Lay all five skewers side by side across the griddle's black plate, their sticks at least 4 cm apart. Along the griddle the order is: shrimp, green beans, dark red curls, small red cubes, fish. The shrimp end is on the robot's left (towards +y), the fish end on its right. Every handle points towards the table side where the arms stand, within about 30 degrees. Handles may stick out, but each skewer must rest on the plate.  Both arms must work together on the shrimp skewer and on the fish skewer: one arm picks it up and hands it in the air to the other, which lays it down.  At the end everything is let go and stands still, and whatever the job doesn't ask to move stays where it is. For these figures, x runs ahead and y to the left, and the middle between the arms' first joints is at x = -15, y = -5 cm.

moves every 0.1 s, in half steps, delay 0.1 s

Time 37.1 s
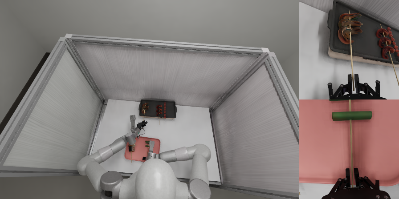C562 R500825281487599511598514490003e587745285 L493809363535556575586449497017e408751267

hold
hold
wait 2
R500478500 L494486487
R500454502 L491474473
R500436516502500502499 L479474458496502500500
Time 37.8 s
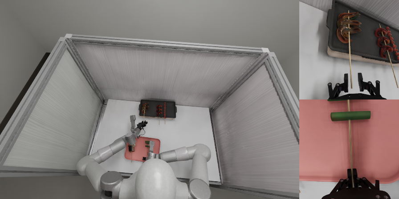C562 R500822281487599510599514490003e587744286 L493807361535556575586449497020e407750267

R501432528504500504499 L474478449492502501500
R502432534506500503499 L468480447490502503500
R503440546509500505499 L468492447486504504500
R505446560511500507499 L462502448482506504500
R509452563511500507499 L460506450480506504500
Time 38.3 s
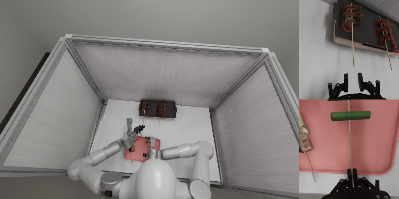C562 R501806290484597515598518491003e591736289 L485803347537565567587451500020e397741260

R512464567511500507499 L460506452480506504500
R514472571509500507499 L462506454480506502500
R519478572507500507499 L463508456480506502500
R523486576505500507499 L465508456480506504500e481474476
R527492575505500505499 L464508454481504506500e483476476
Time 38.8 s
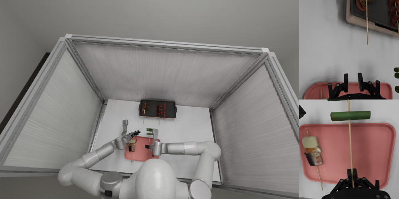C562 R504799306477595521597525495003e599731288 L477805335538577551588453504020e391732255

R527496577505502505499e528506481 L464510452481504506500
R523496576e518514482 L470512451481506506500
R523504572500502504499 L474510451481506508500
R519502572 L476510450483504510500
R517502575502500498499 L482510450483504512500
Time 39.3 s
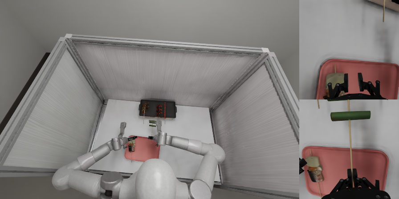C562 R510799324474594523596528495003e602731285 L470808322535587536591460508020e388727251

R509498579e477512509 L486510447483504512500
R501496576502498496499e469518512 L492510447483506512500
R498502573499500492499 L494512446484506514500
R494502571501500490499 L500510448486504514500
R493498575501498490499 L504510445486504514500
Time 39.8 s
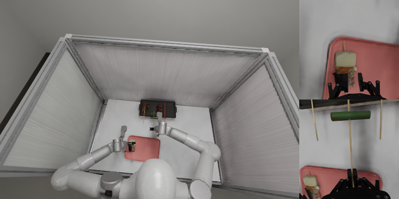C562 R512799343479595524597522496003e595731289 L467810308524595521596473509020e388727252

R493500575499498490499e438504523 L504510445486506514500
R492502571495500493499e434508522 L504510449487506514500
R491506557493500495499 L505508455489504513500
R493506543495500495499 L506506465491502509500
R494502537494500499499 L505504471493502507500
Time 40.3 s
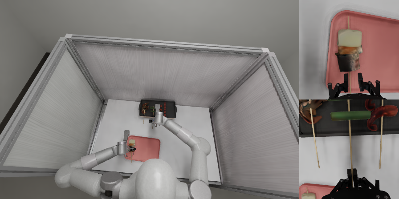C562 R512801360487597521599514497003e582731294 L467813297513599510599486508020e390731254

R498506530490500501499e455506507 L501504476493502507500
R501506528492500501499e456510503 L503504477493502505500
R494508519492500501499 L504504481495502505500
R496508515492500501499 L502504484496502504500
R496502515 L502504486496502502500
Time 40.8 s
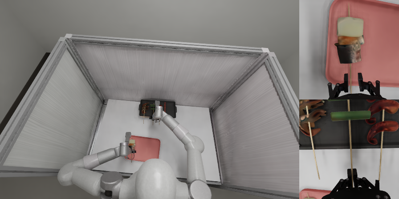C562 R512803366487598514599514496003e572731296 L468813292508600505599491507020e391733256

R498500514496500500499 L501504488496502502500
R498502514496500500499e466502500 L500504486496502504500e502494514
R496502515496500500499e462502500 L500502486e502492518
R493504505 L499500492
R494502501
